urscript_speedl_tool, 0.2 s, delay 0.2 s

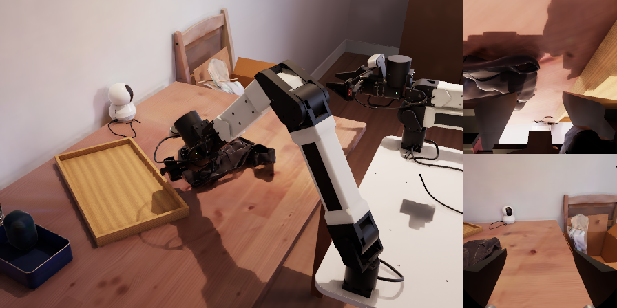R 305 553 1331, -88 6 47, 47 4 88, 88. L -117 695 1059, -35 74 58, -86 0 -52, 57. Camera 717, 0 52 86, 100 -1 0

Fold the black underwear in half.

speedl(in_tool([0.000, 0.000, 0.000, 0.00, 0.00, 0.00]), a=5) # right
rq_move(0) # right
speedl(in_tool([0.001, -0.006, 0.001, 0.00, -0.01, 0.01]), a=5) # left
rq_move(255) # left
